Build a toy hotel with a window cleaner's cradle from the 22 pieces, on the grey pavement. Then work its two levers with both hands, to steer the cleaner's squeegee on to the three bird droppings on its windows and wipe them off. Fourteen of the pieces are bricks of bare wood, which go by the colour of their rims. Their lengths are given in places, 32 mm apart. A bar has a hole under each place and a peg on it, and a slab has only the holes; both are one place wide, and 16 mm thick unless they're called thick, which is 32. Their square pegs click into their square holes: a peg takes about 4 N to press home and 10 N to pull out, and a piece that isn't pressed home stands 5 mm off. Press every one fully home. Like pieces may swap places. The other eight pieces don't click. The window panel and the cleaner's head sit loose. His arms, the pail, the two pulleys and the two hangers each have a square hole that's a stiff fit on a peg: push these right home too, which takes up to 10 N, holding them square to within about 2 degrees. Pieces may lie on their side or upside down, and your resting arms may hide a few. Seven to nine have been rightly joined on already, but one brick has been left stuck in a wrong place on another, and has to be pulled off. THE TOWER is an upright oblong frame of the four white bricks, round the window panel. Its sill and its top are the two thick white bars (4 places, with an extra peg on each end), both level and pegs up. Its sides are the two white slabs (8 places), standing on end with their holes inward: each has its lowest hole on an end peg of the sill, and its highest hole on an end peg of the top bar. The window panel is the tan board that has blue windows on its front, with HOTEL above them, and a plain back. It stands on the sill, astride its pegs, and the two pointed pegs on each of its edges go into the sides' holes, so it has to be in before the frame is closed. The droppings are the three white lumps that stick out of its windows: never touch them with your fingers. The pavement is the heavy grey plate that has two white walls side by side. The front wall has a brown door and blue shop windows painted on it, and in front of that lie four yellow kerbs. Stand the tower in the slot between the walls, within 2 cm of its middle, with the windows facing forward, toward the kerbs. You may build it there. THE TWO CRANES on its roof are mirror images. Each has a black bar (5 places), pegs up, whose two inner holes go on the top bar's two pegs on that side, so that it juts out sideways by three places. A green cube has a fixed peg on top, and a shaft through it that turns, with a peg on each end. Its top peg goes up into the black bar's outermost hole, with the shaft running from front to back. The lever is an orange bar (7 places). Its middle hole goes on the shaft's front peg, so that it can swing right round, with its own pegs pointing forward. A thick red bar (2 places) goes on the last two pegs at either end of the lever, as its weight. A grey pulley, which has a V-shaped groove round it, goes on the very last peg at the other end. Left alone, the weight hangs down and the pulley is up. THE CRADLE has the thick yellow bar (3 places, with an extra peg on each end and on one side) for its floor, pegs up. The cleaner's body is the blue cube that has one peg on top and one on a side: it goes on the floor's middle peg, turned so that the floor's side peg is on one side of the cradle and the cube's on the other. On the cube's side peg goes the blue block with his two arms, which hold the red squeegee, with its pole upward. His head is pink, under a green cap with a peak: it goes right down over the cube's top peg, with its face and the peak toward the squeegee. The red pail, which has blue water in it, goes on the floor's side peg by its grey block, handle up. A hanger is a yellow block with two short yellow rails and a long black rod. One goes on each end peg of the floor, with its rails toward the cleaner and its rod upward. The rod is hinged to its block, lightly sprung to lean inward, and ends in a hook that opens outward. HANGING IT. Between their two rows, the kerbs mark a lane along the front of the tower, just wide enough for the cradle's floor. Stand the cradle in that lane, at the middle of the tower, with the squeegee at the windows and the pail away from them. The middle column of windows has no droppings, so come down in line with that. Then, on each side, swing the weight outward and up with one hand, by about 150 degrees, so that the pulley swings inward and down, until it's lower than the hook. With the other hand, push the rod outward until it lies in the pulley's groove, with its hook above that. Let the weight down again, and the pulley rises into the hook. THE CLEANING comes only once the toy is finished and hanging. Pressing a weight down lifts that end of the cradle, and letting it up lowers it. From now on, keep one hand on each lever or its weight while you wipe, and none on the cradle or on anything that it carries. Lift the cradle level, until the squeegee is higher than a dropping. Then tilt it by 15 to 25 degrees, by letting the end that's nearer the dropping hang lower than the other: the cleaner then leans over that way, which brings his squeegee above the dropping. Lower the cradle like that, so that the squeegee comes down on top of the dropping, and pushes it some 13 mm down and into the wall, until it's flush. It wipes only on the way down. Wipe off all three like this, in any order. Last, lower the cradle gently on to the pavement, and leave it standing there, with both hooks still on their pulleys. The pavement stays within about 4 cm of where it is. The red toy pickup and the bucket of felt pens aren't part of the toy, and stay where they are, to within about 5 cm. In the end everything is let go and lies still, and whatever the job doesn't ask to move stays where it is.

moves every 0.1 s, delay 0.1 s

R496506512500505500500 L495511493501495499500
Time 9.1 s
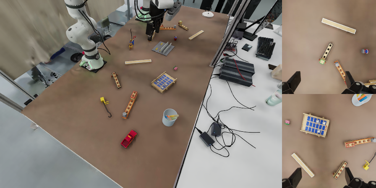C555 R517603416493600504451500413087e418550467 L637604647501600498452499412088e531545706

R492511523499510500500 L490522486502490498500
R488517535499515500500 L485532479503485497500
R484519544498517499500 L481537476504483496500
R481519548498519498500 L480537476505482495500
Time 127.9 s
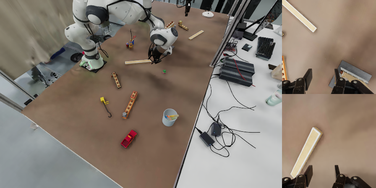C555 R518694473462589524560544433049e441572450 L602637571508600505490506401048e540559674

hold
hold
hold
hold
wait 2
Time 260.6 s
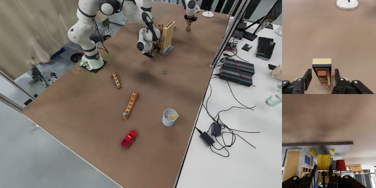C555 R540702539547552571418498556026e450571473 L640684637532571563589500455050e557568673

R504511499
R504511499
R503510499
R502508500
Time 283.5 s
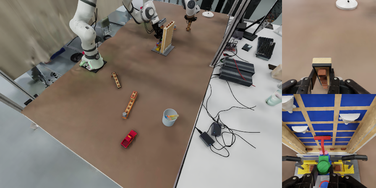C555 R550693552542586471444500417028e436572523 L640683637532571563589499455031e557568674

R500500500500500500512 L494464493494500504490
R500499500500500500505 L486455489489500508490
R500496500 L483462493490500508490
R498490502 L478463490487500510490
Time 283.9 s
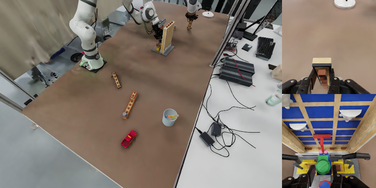C555 R550695552542586471444499417040e436572523 L640675633530576557589499455031e555565677

R496485503 L473468486483500513490
R493478506 L467471481479501515490
R489471508 L466469480477501516490
R482464510 L464466480476501516490
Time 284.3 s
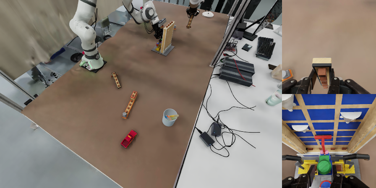C555 R550693553542586472444500417040e436571523 L636667626521587544589501455031e552560682

R476459509 L463465479476501515490
R464465497498503505509 L464466479477502514490
R455472485498505508509 L464468480479502513490
R455480480498505509506 L469475485483502511490
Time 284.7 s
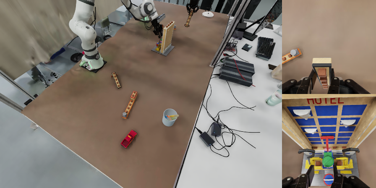C555 R547684555542586471444500417046e432567521 L628657617507597522589504454031e547554689

R452487475499506510500 L471477486485501509490
R448492472500507511500 L472479485485501509490
R445494470500508512500 L471478483484501509490
R453494477501506511500 L476482489488501507490
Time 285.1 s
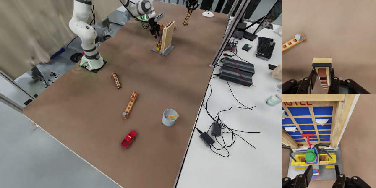C555 R536682546534588466439493421049e427561516 L621649610497600504588505452031e543551692

R453493477501506511500 L476480489488501507490
R452493476502506512500 L474478486487501507490
R448493472502506513500 L471475483485501509490
R456493477502505511500 L475479488488501507490
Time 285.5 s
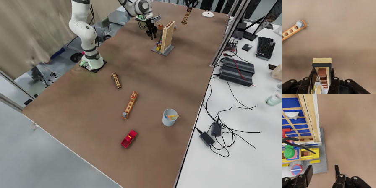C555 R527682540526589464434489425049e424557512 L617644605490599494587505451031e541550694

R455492476503504512500 L475477487488501507490
R453492475503504512500 L472475484487501507490
R449493472504505513500 L468471481485501509490
R456492478503504511500 L473476486488501507490
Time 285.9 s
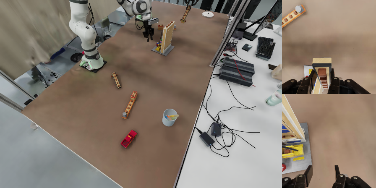C555 R516682531516591463430484430049e420553507 L611636597483596479586505450031e539549696

R455492478504503511500 L471476485489501507490
R453492477505504512500 L468476482488501507490
R450492474506504513500 L464474477487501509490
R457492478505503511500 L469479483489501507490
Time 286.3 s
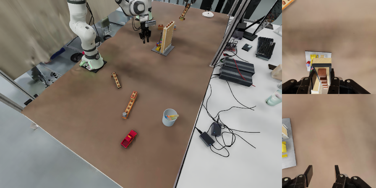C555 R507682524507593464428480433049e416550501 L605629590477592468586504449031e537548696

R457491477506503511500 L468484481490501506490
R454491477506504511500 L465488478490501506490
R450492474507505512500 L461490472489501506490
R457491480507503510500 L468493477491501505490
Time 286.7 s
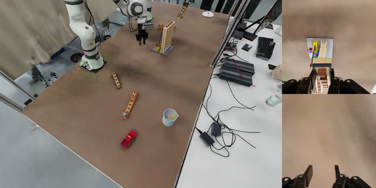C555 R499682517500594465427476436049e412548496 L598625583471587460585504448031e536548696

R456491479507503510500 L468496475491500504490
R454491479508503510500 L468498473491500504490
R451492476509504511500 L464499468490500504490
R458492481508503509500 L469500474492500503490
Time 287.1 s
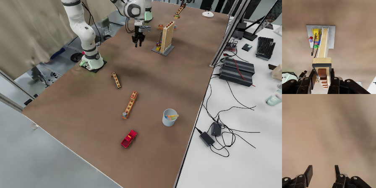C555 R488682508490595469425473439049e407546489 L589623573466581453584504446031e535548695

R458492479509504509500 L469501472492500503490
R458492478510504509500 L470502470492500503490
R455493475511504509500 L467502466492500503490
R462493480511503508500 L472503472494500503490
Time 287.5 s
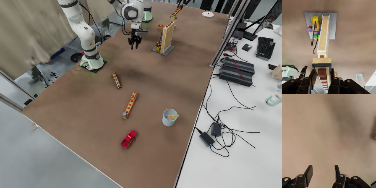C555 R479682499483595474424471442049e401544483 L580623564464577448584502445031e534548694

R466495477512503507500 L471503470494500502490
R470497473512504507500e474499481 L471502469494499502490
R472499468513504507500e477499484 L468500464494499502490
R477499474511503506500 L473500470495500502490
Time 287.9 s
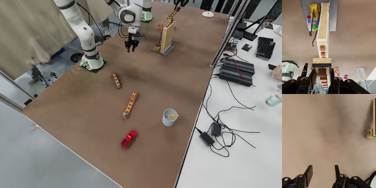C555 R472683489477596481423471444049e397544478 L572623555462574445583501444031e534549691

R480500473512503505500 L473501469496499502490
R482502473512503504500 L474502467496499503490
R483504468514504504500 L472502463496499503490
R486502476512503503500 L477502469497498503490
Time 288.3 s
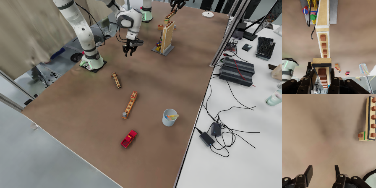C555 R468685479472595488422470445049e395544475 L566624548462573443582499443031e535550689

R488503475513503502500 L481505473498498503490
R488504474513503501500 L485508477499497503490
R488506469514504501500 L487511479499497503490
R490505475512504500500 L489510482500497503490
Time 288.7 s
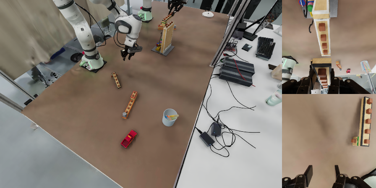C555 R464687468470595497420473446049e394544473 L560626542461571442582498442031e537552685

R491506473512504500500 L490512483500497503490
R491508471512503500500 L490513483500497502490
R491510466513504501500 L490516483500497502490
R494507472511503501500 L490513486
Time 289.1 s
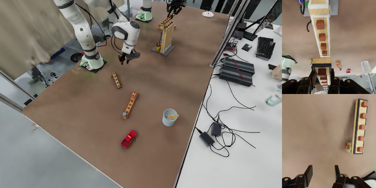C555 R461689458469595507418477448049e394544471 L558630538460571441582498443031e538553682

R496507468510503500500 L492514489
R497507465510503499500 L495515491
R497508460511504499500 L496518493
R498506467509503499500 L497515494
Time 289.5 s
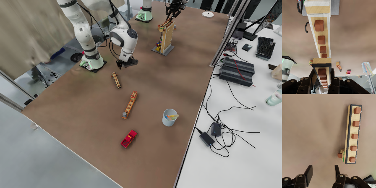C555 R457692447470594518415482450049e400545471 L557636535460570441582499443031e540555680

R498507465509503499500 L496510495
R497507464510503498500 L496505496
R496508460512503497500 L496501497
R497506466510502498500 L496500497
